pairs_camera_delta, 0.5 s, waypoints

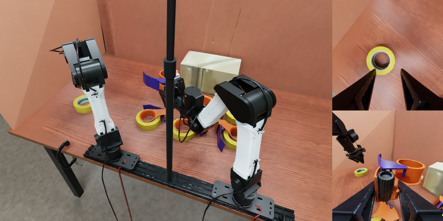R -4 -85 896, -58 -53 62, 81 -41 42, 41. L -389 -122 1024, -17 40 90, 94 -20 27, 50. Camera 733, 0 -74 -67

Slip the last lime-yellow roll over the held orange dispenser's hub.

R: position x=+0 y=+1 z=+2 rotation rx=-0.2 ry=+0.2 rz=+0.0 grip=-41 | L: position x=-71 y=+70 z=+14 rotation rx=-0.9 ry=-8.3 rz=-10.3 grip=+1
